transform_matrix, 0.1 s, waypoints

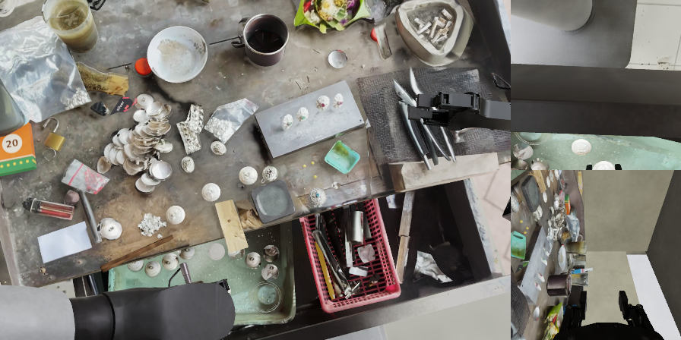R 403 -259 286, 37 93 0, 0 0 100, 41. L 258 114 52, 16 0 -99, -6 100 -1, 29. Camera 179 44 1116, 23 -6 -97, -26 -96 0
right matrix: -0.931 0.005 0.365 0.403 0.365 -0.004 0.931 -0.259 0.006 1.000 0.002 0.286; gripper: 0.041
left matrix: -0.985 -0.055 0.161 0.258 -0.056 0.998 -0.001 0.114 -0.161 -0.010 -0.987 0.052; gripper: 0.029

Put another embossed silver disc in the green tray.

right matrix: -0.931 0.003 0.364 0.403 0.364 -0.003 0.931 -0.258 0.004 1.000 0.002 0.287; gripper: 0.040
left matrix: -0.986 -0.049 0.158 0.256 -0.050 0.999 -0.002 0.113 -0.158 -0.010 -0.987 0.032; gripper: 0.000
